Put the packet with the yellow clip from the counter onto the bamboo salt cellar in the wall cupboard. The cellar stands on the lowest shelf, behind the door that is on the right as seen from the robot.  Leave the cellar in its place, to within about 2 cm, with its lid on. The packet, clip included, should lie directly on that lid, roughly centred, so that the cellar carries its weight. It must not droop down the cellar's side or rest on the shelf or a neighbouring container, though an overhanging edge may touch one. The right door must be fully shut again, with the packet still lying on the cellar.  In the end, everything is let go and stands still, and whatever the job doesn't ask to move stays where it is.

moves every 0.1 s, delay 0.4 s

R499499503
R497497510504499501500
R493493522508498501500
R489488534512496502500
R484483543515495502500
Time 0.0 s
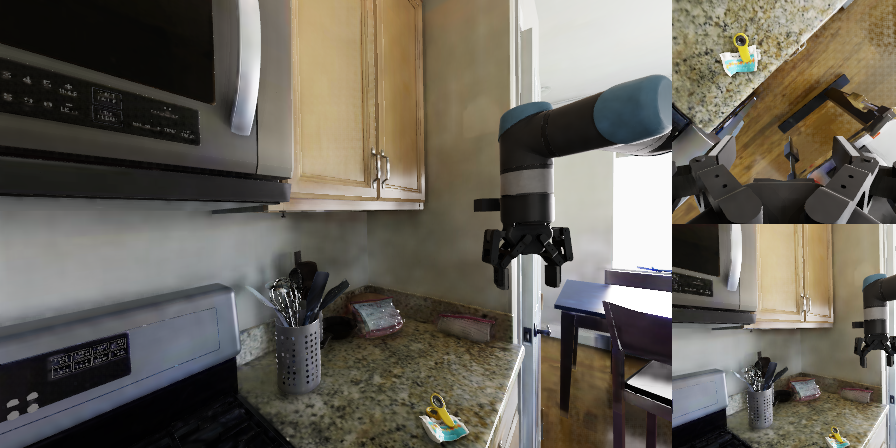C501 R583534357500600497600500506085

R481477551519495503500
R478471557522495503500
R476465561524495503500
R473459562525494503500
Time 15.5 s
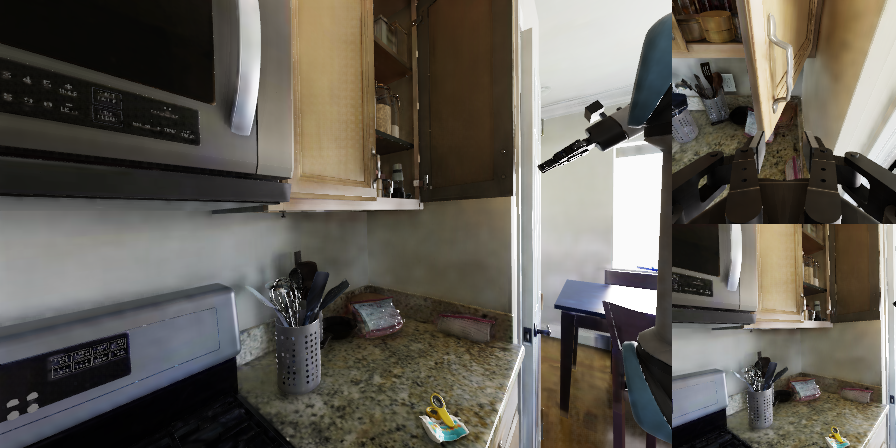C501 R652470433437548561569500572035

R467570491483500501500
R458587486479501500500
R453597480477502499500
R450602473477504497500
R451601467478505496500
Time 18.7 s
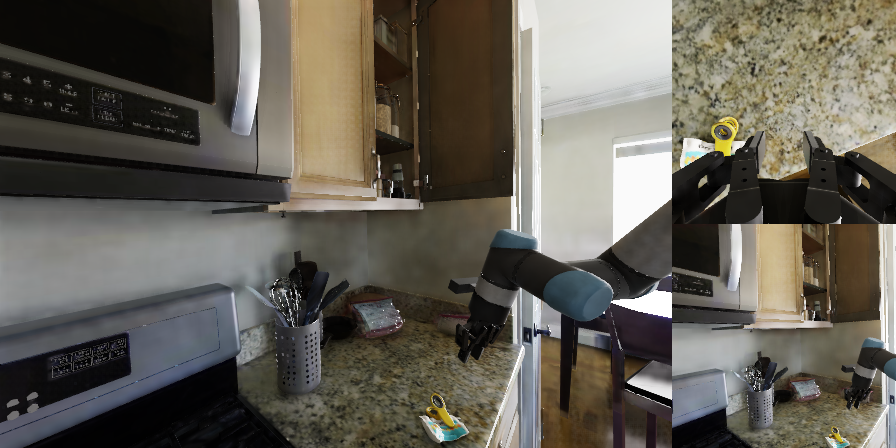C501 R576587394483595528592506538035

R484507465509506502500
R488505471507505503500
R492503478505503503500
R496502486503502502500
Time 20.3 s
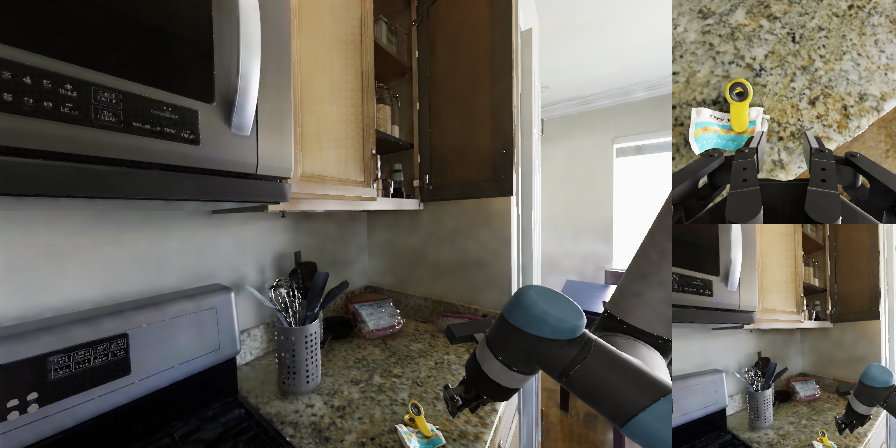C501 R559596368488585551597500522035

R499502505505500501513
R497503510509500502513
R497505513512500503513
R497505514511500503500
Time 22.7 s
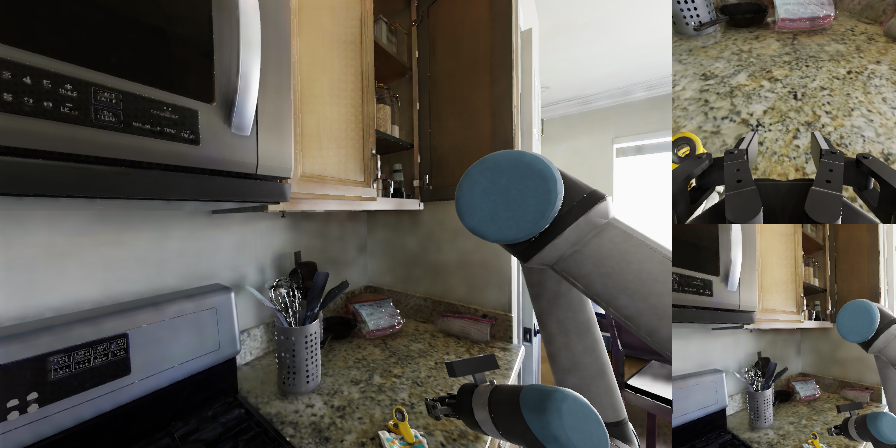C501 R555604385481553583597500523048

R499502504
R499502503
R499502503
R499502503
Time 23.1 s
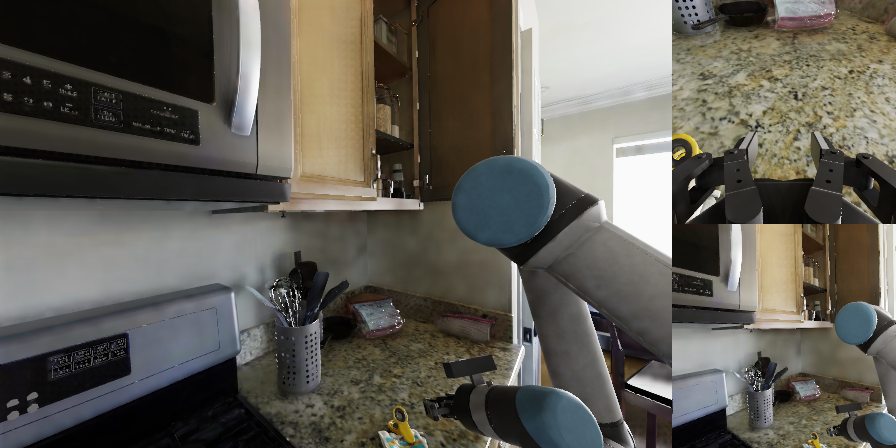C501 R555605386481553583597500523048

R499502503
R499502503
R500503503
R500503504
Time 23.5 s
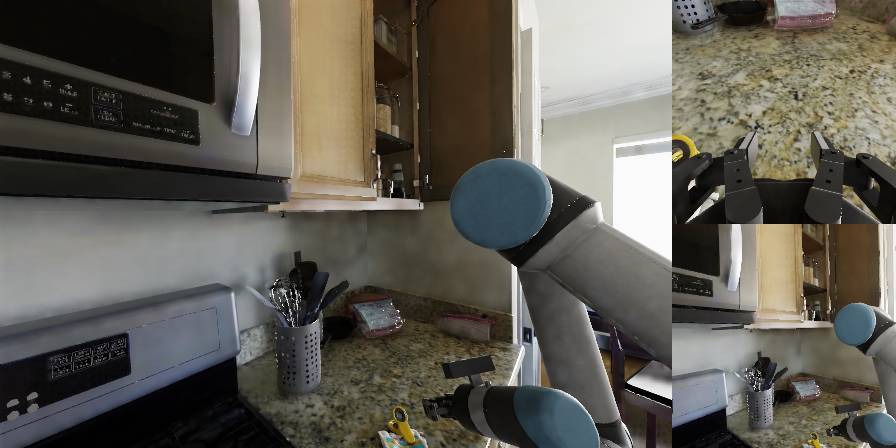C501 R554606387481553583597500523048

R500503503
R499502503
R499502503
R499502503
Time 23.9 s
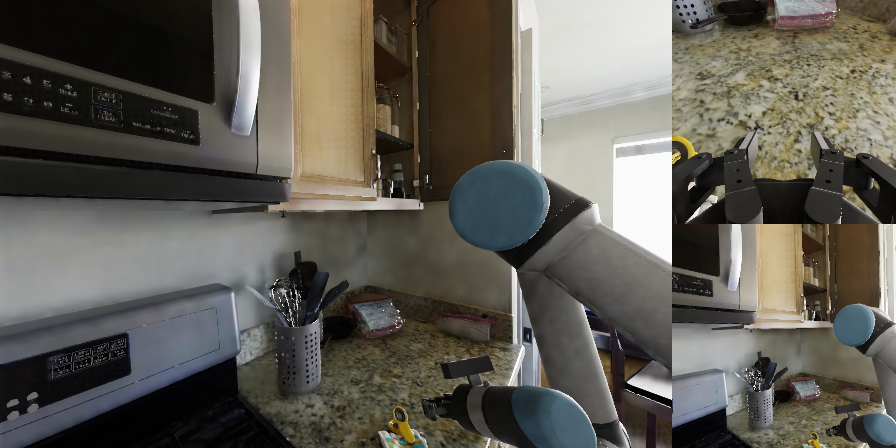C501 R554606388481553583597500523048

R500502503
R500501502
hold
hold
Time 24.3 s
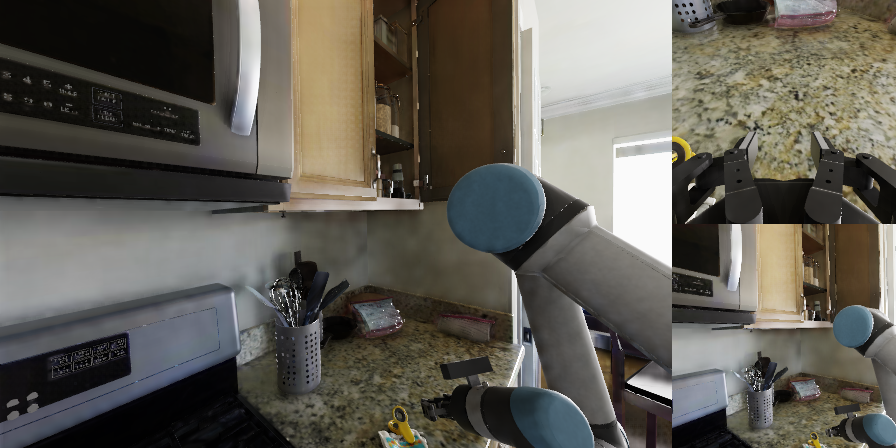C501 R554607388481553583597500523048

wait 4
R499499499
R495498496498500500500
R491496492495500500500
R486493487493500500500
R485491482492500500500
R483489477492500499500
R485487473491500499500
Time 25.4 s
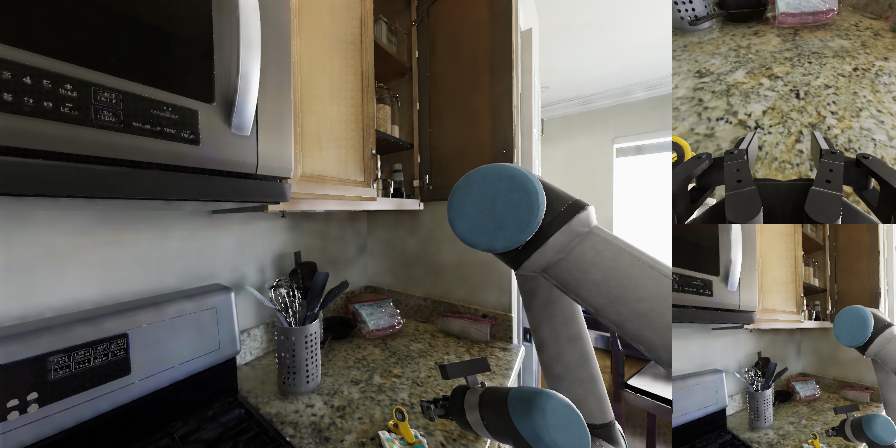C501 R553608388481554582597500523048

R486486469491500498500
R490485467491500498500
R493485465491500498500
R497485466492501498500
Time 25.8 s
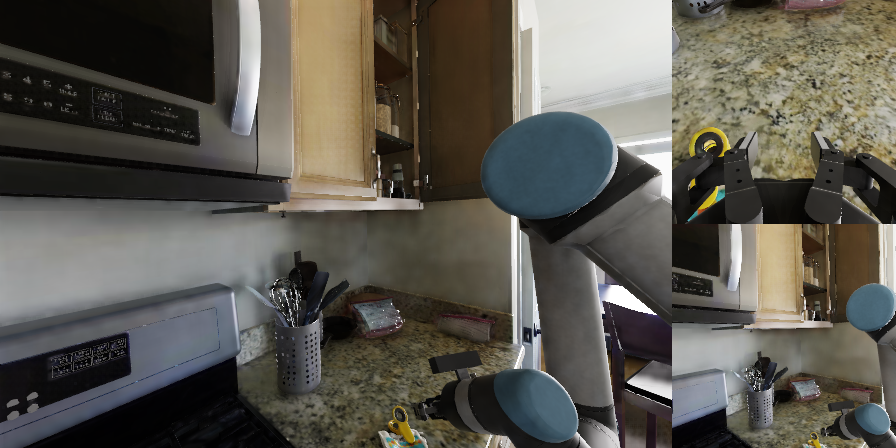C501 R548606383481562577597501522048

R499487468493501497500
R501489472495501497500
R502491478496501498500
R502494486
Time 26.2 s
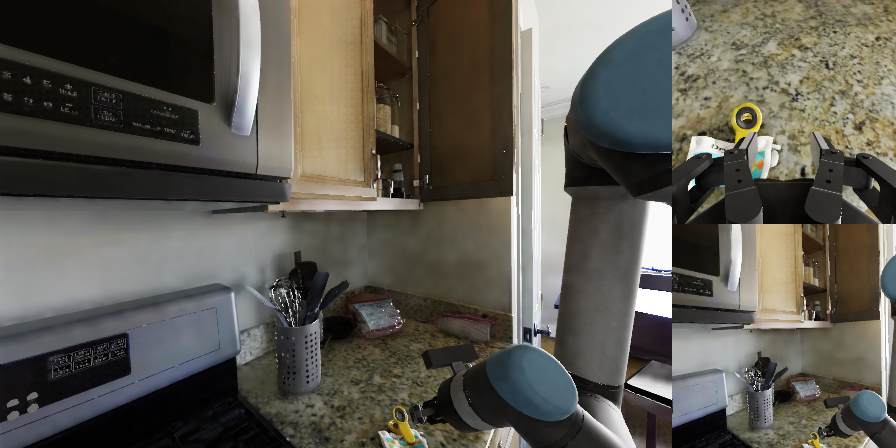C501 R544601370484572568598501522048

R501496494
R501498498
R501499499
R501499498
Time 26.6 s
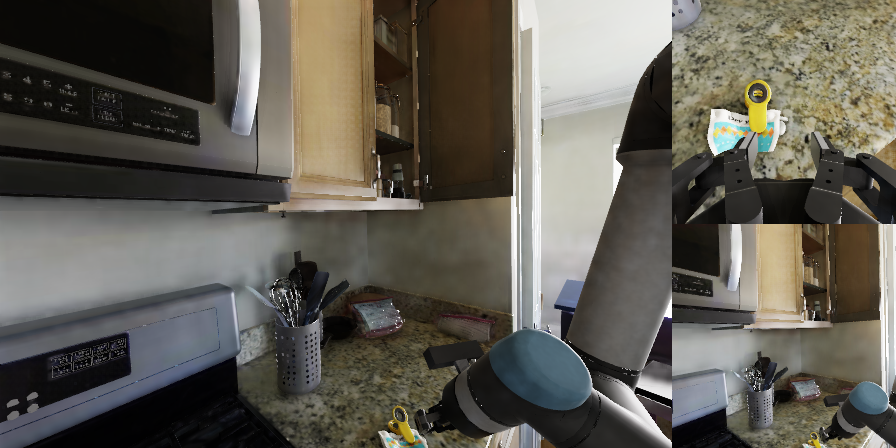C501 R544597361487576563598500521048

R501499499
hold
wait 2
R497500504502499500500
R493501508505499501500
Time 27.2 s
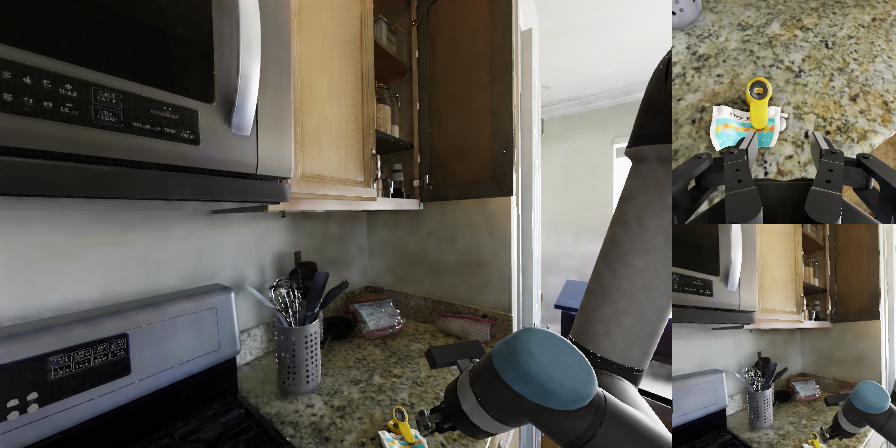C501 R544597360487577563598500521048

R490502511507499502500
R489503511508500502500
R489503511507499502500
R489504511507499501500
R489504512507499501500
R490505512508500501500
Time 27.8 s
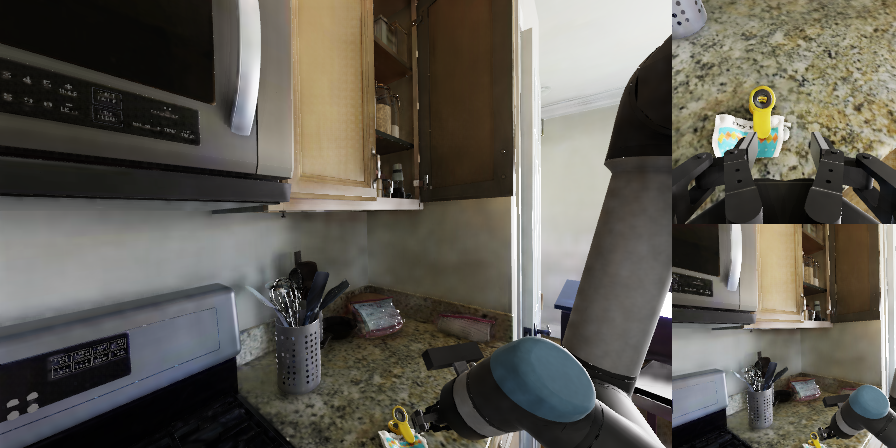C501 R542597363485572567598500521048

R490506512508499502500
R491507511507499502500
R491507512507499502500
R492507512507500501500
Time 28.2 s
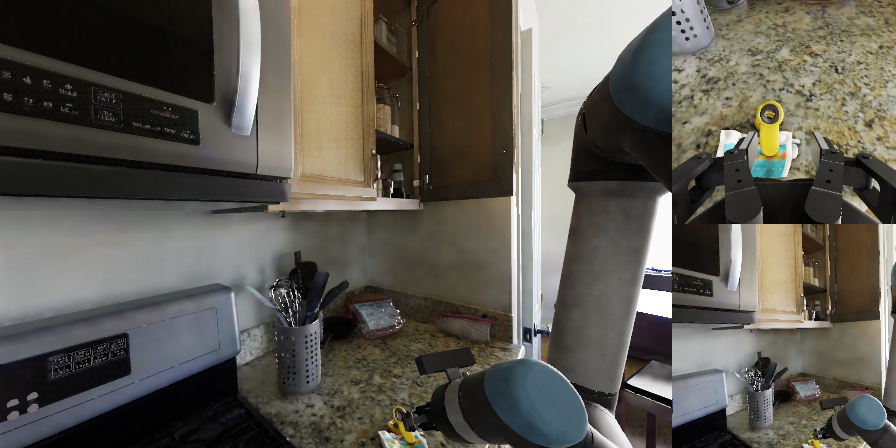C501 R539598366484567573598500522048

R494505508505500501500
R495505507503500500500
R495505507503499501500
R495507508503499500500
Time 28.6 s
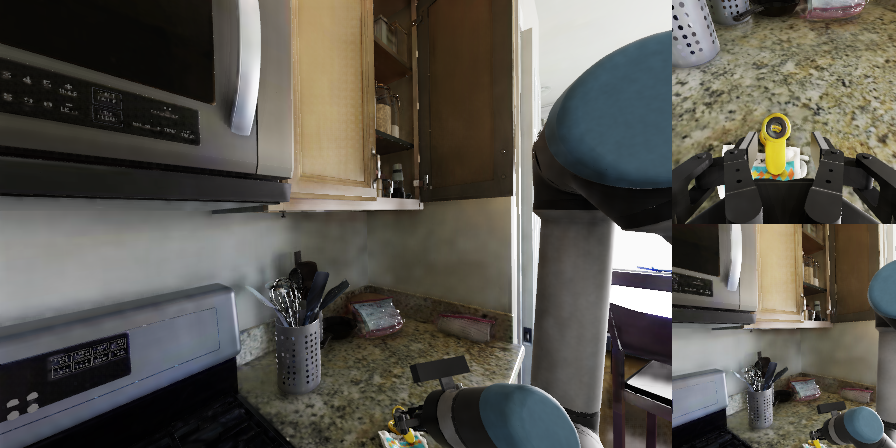C501 R535600371481558579597500523048

R496507507
R497506507
R497506507
R497506506
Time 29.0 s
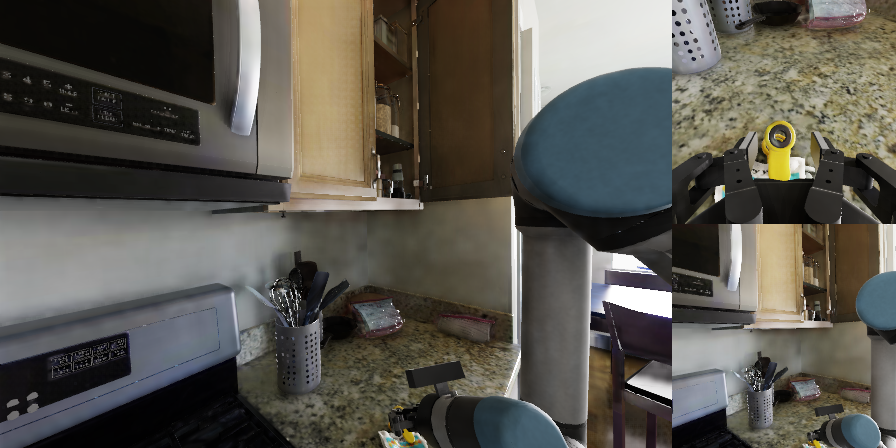C501 R534601373481555582597500523048

R497506505
R498505505
R498505505
R498505505
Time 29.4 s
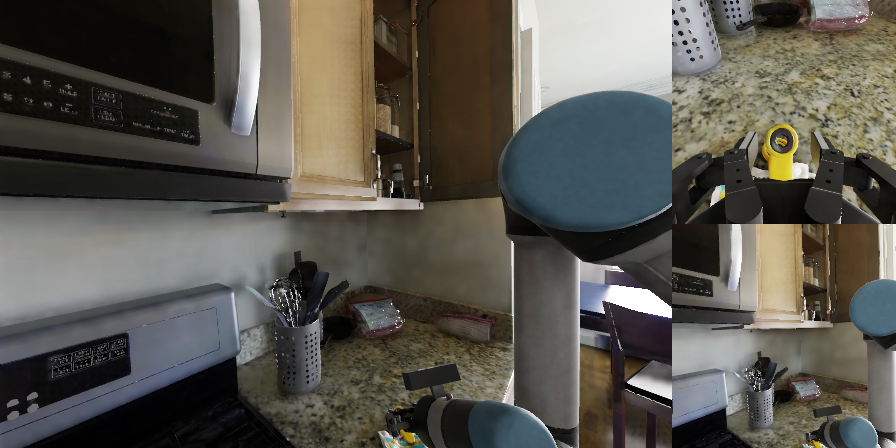C501 R533603376480553582597499524048

R498505504
R499504504
R499504503
R499504503
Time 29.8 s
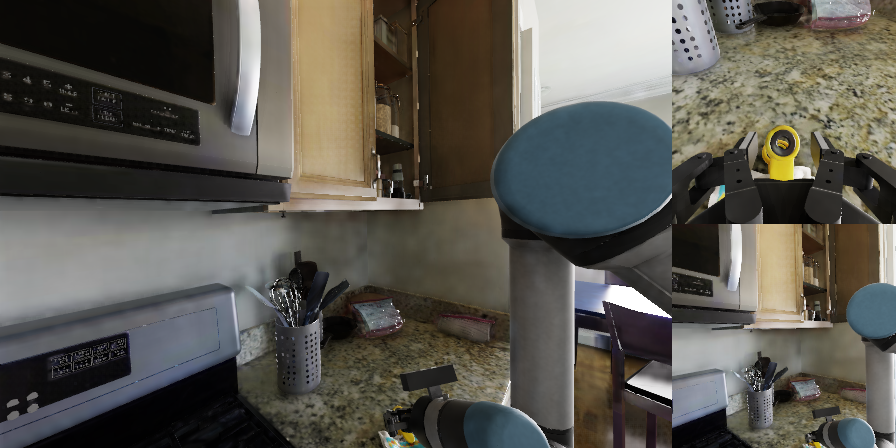C501 R532604377480553582597499524048

R498504503
R499504503
R499504503
R499504503
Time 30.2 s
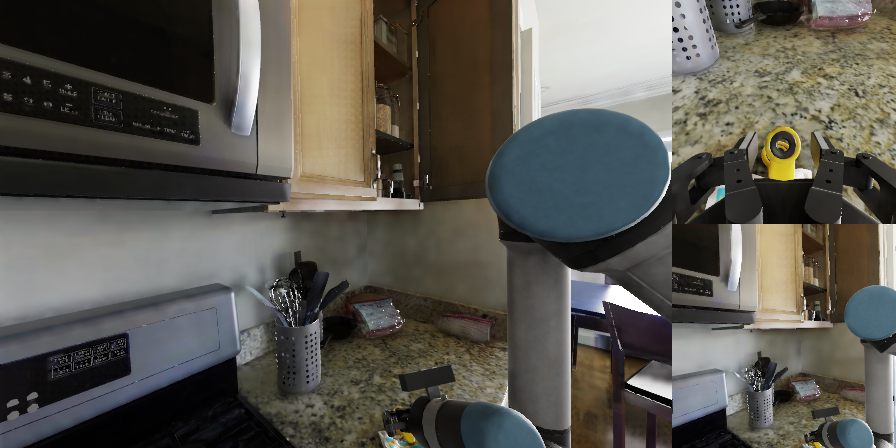C501 R532605378480553582597499524048

R499504503
R499504503
R499504503
R499504503
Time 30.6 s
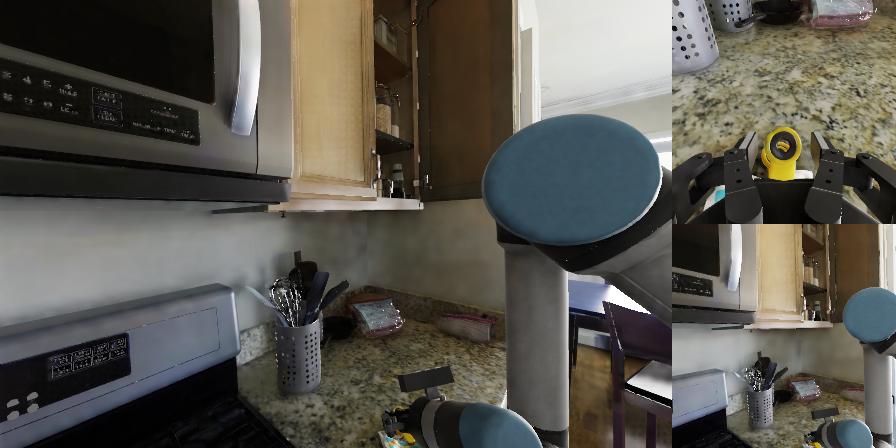C501 R532606379480553582597499524048

R499504503
R499504502
R499503502
R499502501
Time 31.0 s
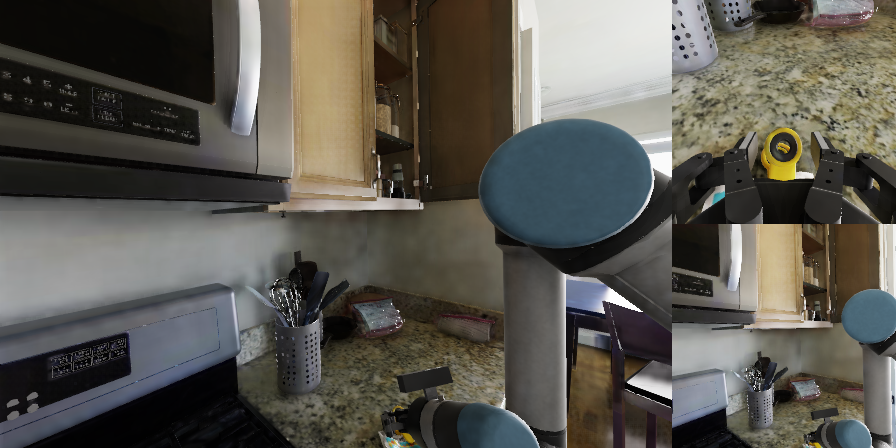C501 R531606380480553582597499524048

R499502501
R499502501
R499502501
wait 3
R500500500500500500460
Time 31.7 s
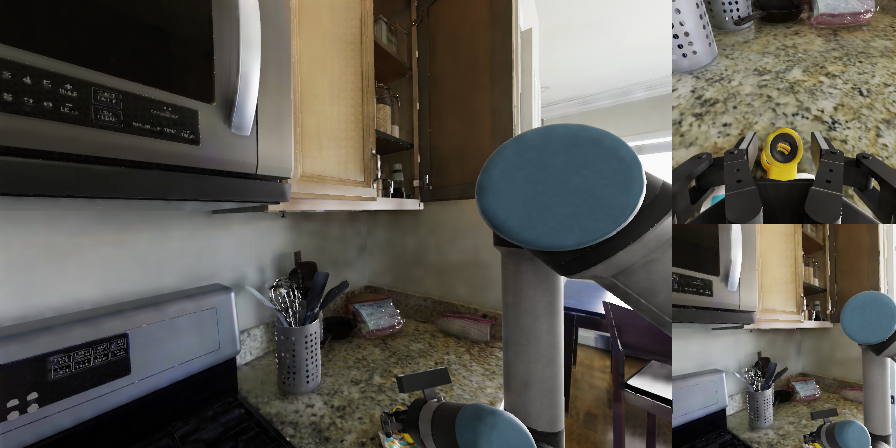C501 R531607380480553582597499524048

R500500500500500500460
R500500500500500500460
R500500500500500500468
R500500500500500500470
R500500500500500500470
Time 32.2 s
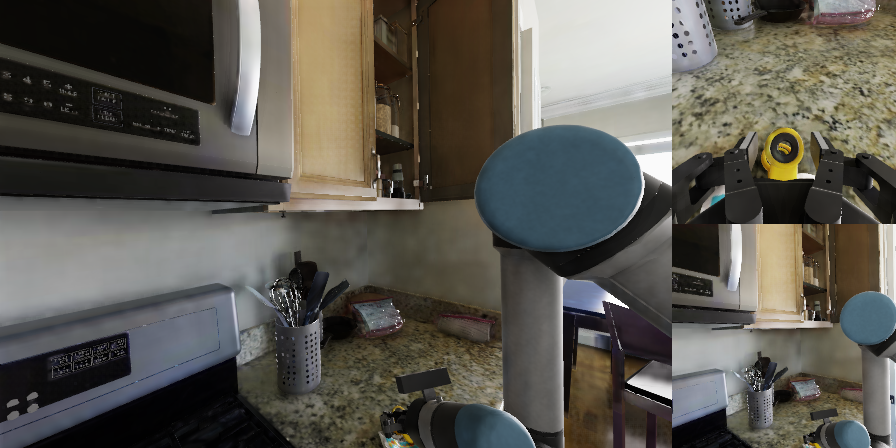C501 R531607380480553582597499524048

R500500500500500500470
hold
hold
hold
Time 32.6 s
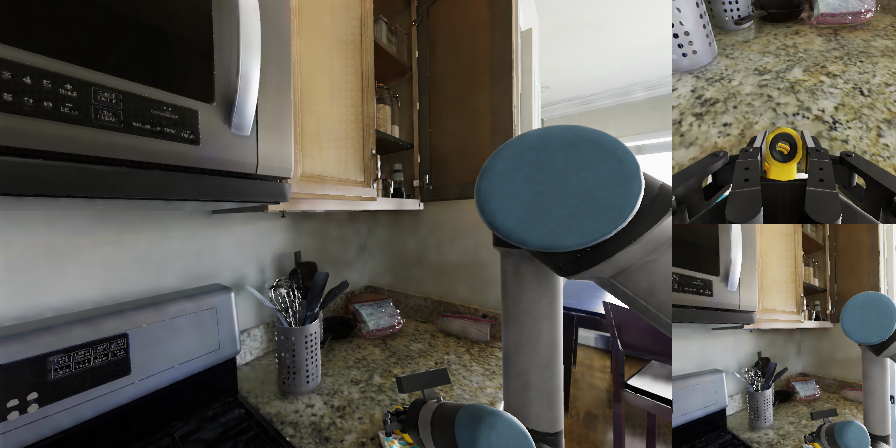C501 R531607380480553582597499524030

hold
R500494500
R500488500
R500483500
R500483500
R501488500
R501494500
R501498500
R500498500
hold
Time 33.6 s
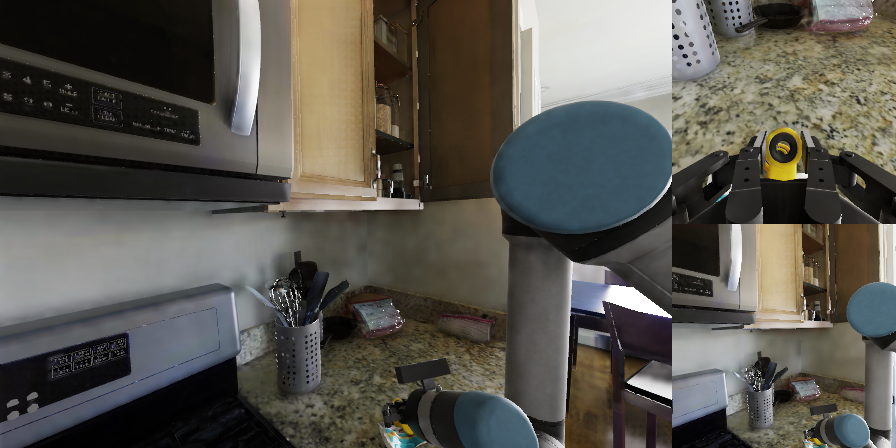C501 R531603381480553582597499524029

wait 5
R499498502
R496494509
R492487521499500500490
R489478535498499500490
R487468546497499500490
R488458556497498500490
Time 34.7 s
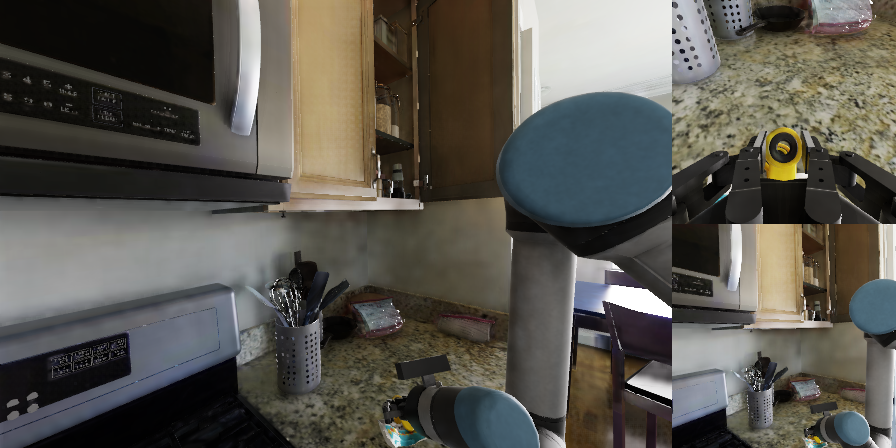C501 R531601381480553582597499524029

R491447564497498500490
R498436571498497500490
R505424574498497501490
R515413574499497501490
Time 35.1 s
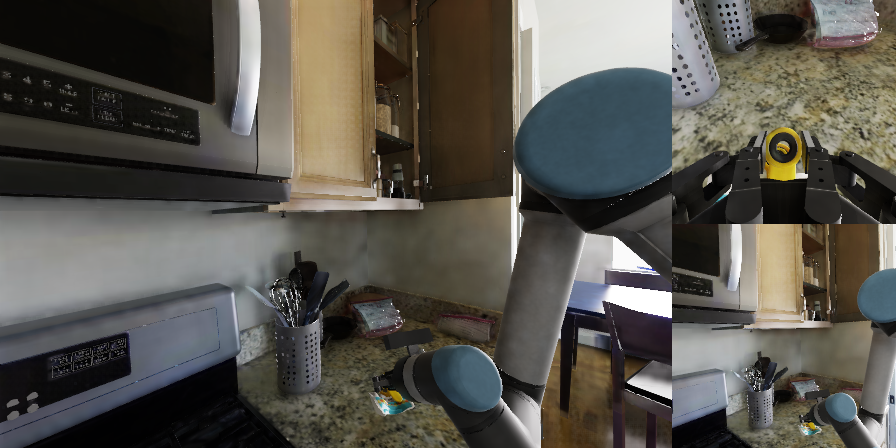C501 R528595391480555581597499525029

R525402571499497501490
R536393565500496501490
R545387555501496501490
R553383543502496502490
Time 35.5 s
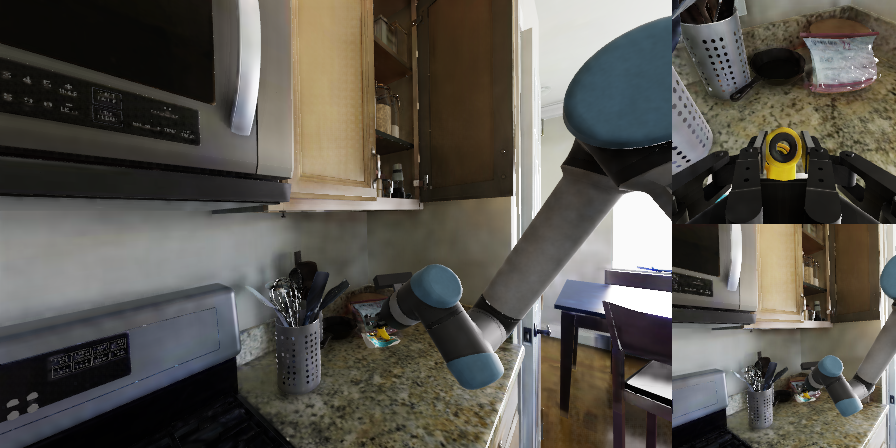C501 R527570418477559578596501528029

R558382529503496501490
R561384515503496501490
R560388501504497501490
R556396489504497501490
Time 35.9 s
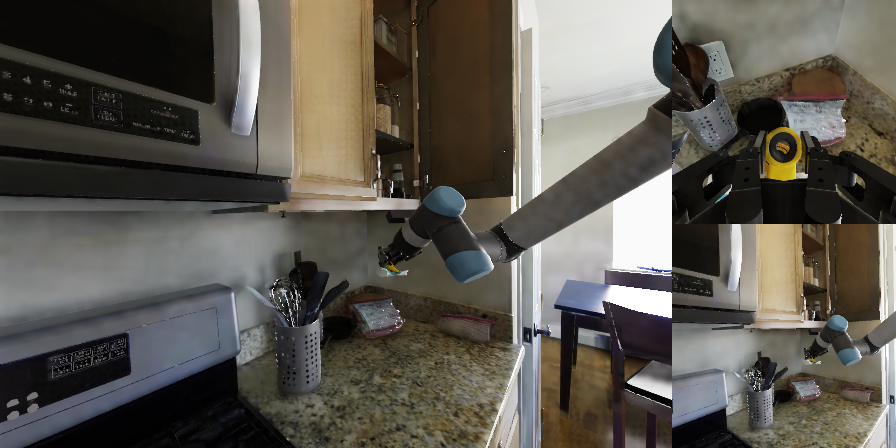C501 R541532440473559576595502533029

R550405480504497501490
R544417475504497500490
R536430473504498501490
R528444474504498500490
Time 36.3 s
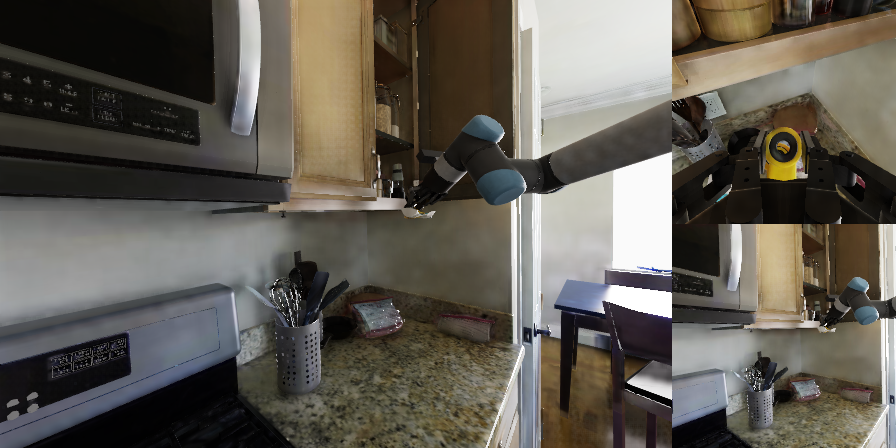C501 R560497446469556577593502536029

R519458478503499500490
R511475486
R504488494
R501496499
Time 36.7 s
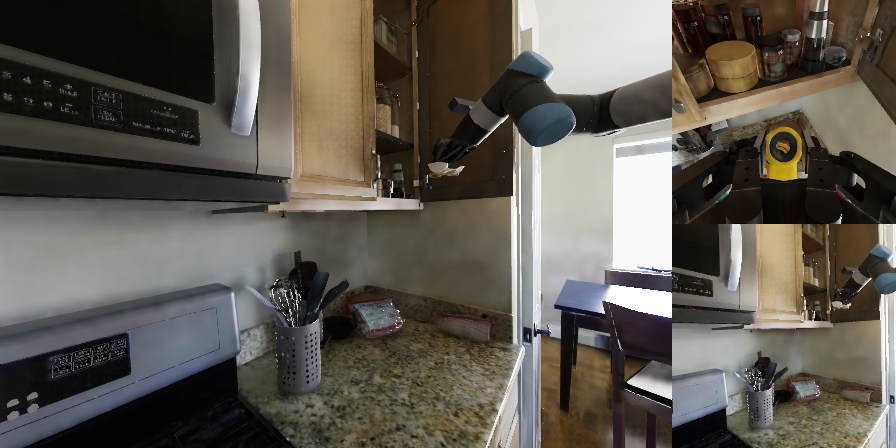C501 R578464436465552578592501540029

R500498501
hold
hold
hold
